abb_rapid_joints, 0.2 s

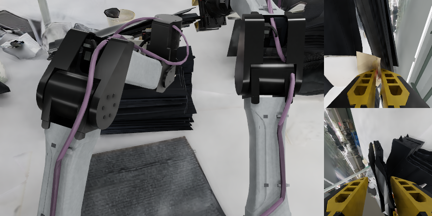R joints -6 132 127 -33 -24 82, 626 -172 305, 76 33 -56, -58 -7 -81, 46. L joints -30 121 81 27 -32 -96, 556 -45 278, 98 5 -19, 19 0 98, 8. Camera -257 32 742, 76 -9 -65, -12 -99 1
T_ROB_R: MoveAbsJ [-6.4,132.1,127.0,-33.1,-24.3,81.9], vmax, fine, tool0;
T_ROB_R: g_MoveTo 46.3;
T_ROB_L: MoveAbsJ [-29.8,120.6,81.1,26.6,-32.0,-96.2], vmax, fine, tool0;
T_ROB_L: g_MoveTo 8.4;

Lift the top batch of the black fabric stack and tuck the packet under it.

T_ROB_R: g_MoveTo 4.4;
T_ROB_L: MoveAbsJ [-28.6,122.1,84.8,24.2,-30.5,-96.1], vmax, fine, tool0;
T_ROB_L: g_MoveTo 0.0;
